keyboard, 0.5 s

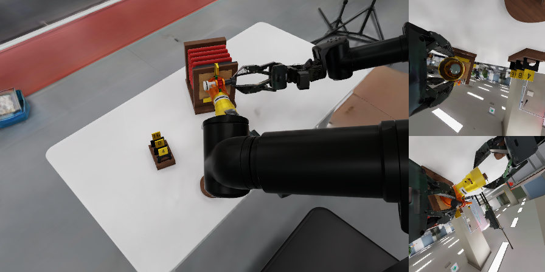R 101 626 748, -99 8 -8, -11 -88 46, 28. L 73 680 634, -46 7 88, -25 -97 -5, 72. Camera 789, 0 77 63, 100 0 0

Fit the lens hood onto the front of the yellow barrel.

R> x28 L> a2 w9 x42
